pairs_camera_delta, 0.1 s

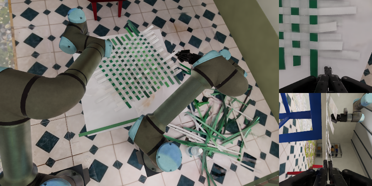R 237 -270 1190, -95 -31 -5, 15 -33 -93, 3. L -323 -240 1075, -14 33 93, -81 50 -30, 0. Camera 989, 15 -33 -93

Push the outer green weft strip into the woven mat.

R: rotation rx=+0.1 ry=+0.1 rz=+0.0 grip=-3 | L: position x=+2 y=+1 z=+4 rotation rx=+0.0 ry=-0.1 rz=-0.1
